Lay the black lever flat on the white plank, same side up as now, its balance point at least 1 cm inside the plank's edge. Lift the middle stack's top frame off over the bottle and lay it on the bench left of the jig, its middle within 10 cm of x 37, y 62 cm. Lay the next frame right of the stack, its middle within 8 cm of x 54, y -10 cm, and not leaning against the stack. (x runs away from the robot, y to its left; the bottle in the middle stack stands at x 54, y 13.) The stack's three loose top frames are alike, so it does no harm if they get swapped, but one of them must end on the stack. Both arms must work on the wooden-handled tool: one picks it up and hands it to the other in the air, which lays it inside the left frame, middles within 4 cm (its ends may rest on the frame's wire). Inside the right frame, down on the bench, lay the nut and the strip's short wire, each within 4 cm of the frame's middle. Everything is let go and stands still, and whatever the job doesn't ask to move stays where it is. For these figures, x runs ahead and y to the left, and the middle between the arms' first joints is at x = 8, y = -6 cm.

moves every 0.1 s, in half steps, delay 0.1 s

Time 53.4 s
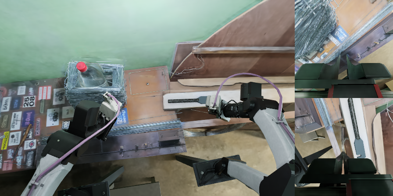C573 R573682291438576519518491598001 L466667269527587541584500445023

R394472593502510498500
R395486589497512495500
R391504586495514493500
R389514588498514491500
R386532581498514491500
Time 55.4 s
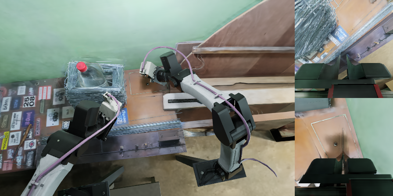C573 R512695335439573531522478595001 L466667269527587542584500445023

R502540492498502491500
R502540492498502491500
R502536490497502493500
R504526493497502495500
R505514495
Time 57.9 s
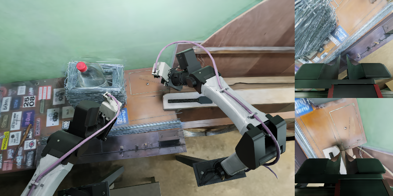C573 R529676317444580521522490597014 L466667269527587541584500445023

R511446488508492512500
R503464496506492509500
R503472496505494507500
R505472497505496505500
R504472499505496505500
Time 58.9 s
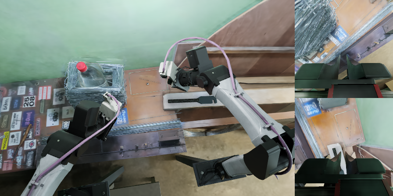C573 R531667315439576520518489598014 L466667269527587541584500445023

hold
hold
hold
hold
hold
hold
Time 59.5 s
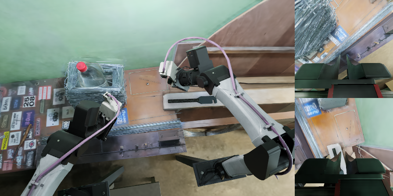C573 R531667315438576520518489598014 L466667269527587541584500445023

hold
hold
hold
hold
hold
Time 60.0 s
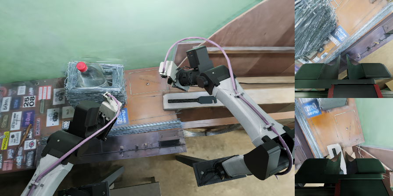C573 R531667315438576520518489598014 L466667269527587541584500445023

hold
hold
hold
hold
hold
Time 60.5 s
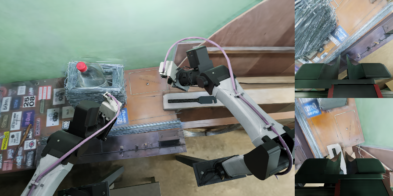C573 R531667315438576520518489598014 L466667269527587541584500445023

done
